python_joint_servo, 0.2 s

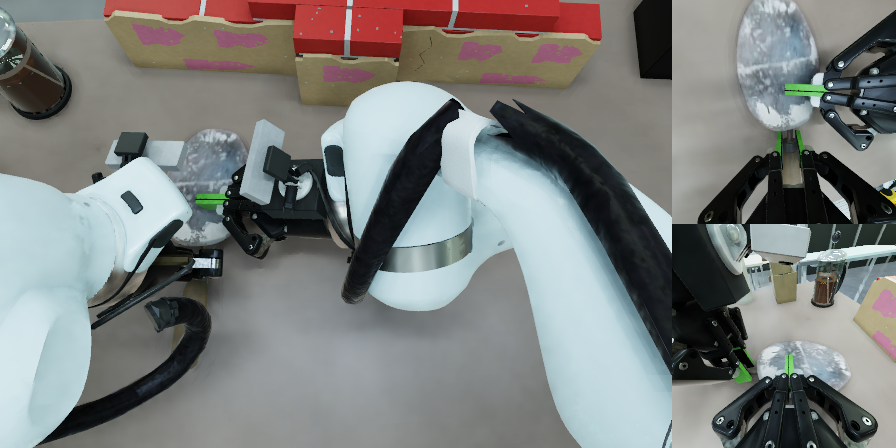R joints 44 29 -4 -111 119 138 -138, 504 149 40, 18 91 -37, 98 -20 -1, 0. L joints -13 -5 -16 -147 -20 153 -4, 428 167 31, 11 -20 -97, -10 -98 19, 23. Camera 300 5 650, 27 0 -96, -5 -100 -1
right.servo_j([0.767, 0.503, -0.070, -1.939, 2.077, 2.407, -2.401])
right.gripper.move(0.000)
left.servo_j([-0.220, -0.093, -0.284, -2.566, -0.343, 2.675, -0.076])
left.gripper.move(0.023)

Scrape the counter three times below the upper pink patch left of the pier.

right.servo_j([0.757, 0.530, -0.077, -1.909, 2.037, 2.400, -2.370])
left.servo_j([-0.209, -0.059, -0.277, -2.521, -0.312, 2.665, -0.088])
left.gripper.move(0.000)
